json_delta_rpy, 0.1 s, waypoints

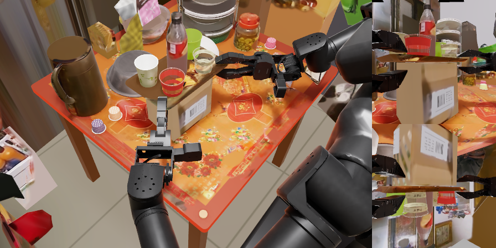R 494 -124 198, 75 66 0, 0 0 100, 41. L 514 127 200, 65 -76 0, 0 0 -100, 41. Camera 37 586 921, 40 -48 -78, -76 -65 0

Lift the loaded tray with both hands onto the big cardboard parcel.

{"right": {"position": {"x": -11.4, "y": -9.8, "z": -0.1}, "rotation": {"roll": 0.1, "pitch": 0.2, "yaw": 0.3}, "grip": 0.39}, "left": {"position": {"x": -9.7, "y": 11.4, "z": 0.0}, "rotation": {"roll": -0.2, "pitch": 0.0, "yaw": 0.5}, "grip": 0.39}}
